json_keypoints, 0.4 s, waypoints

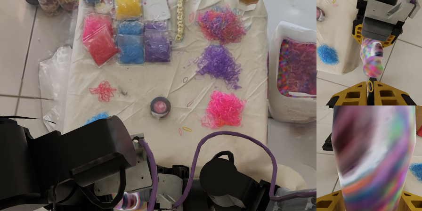R 90 57 288, -2 95 -32, 100 5 7, 47. L 84 96 440, 7 -26 -96, -95 -30 1, 3. Camera 1 3 1080, 31 3 -95, 6 -100 -1
{"right": {"points": [92.6, -56.5, 326.1, 56.6, 55.5, 285.2, 123.2, 58.8, 290.1]}, "left": {"points": [74.9, 126.6, 555.9, 72.7, 92.4, 440.3, 94.9, 99.5, 440.2]}}

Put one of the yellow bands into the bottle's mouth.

{"right": {"points": [92.6, -56.5, 325.9, 78.1, 56.5, 286.6, 101.6, 57.7, 288.3]}, "left": {"points": [66.7, 133.0, 554.7, 69.4, 93.4, 441.0, 88.1, 100.4, 440.8]}}
